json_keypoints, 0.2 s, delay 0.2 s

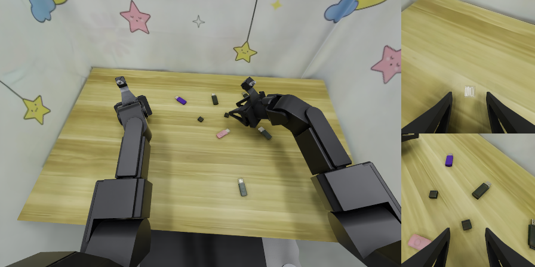R 577 -113 59, 49 61 -63, 78 -63 0, 44. L 627 247 22, 70 29 -65, 39 -92 1, 44. Base. Camera 217 23 547, 48 -3 -88, -3 -100 1
{"right": {"points": [518.8, -185.7, 134.8, 552.3, -92.8, 59.4, 602.6, -133.2, 59.6]}, "left": {"points": [542.8, 212.3, 100.7, 639.3, 217.6, 22.6, 614.2, 276.9, 22.1]}, "base": [0.0, 0.0, 0.000]}

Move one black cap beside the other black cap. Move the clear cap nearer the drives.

{"right": {"points": [547.1, -180.8, 127.4, 557.0, -82.3, 52.2, 615.7, -109.5, 52.2]}, "left": {"points": [543.9, 211.5, 100.7, 640.5, 217.5, 22.7, 614.7, 277.0, 22.2]}, "base": [-0.1, 0.0, 0.000]}
